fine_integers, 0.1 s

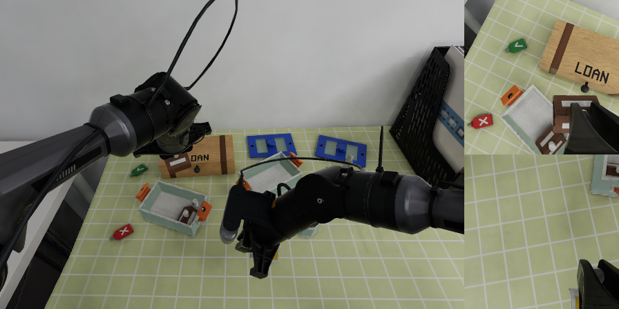R 217 36 102, 9 47 -88, 98 -20 0, 11. L 389 176 175, 45 21 -87, 41 -91 0, 11. Camera 13 42 567, 67 2 -74, 0 -100 -3
21680,3643,10158,-21427,-17556,-5449,1108,38889,17634,17470,-28679,-6125,-7650,1089

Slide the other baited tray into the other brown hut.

20234,6931,8658,-19064,-19535,-5071,0,38889,17633,17470,-28680,-6125,-7650,0
